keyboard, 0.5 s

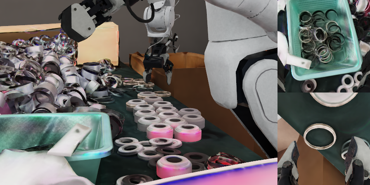R 72 265 1458, -1 100 -1, -94 -1 34, 80. L -125 35 747, -82 57 5, 5 -2 100, 120. Camera 317, 0 20 98, 100 0 0

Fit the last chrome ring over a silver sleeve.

R> d9 f6 w14
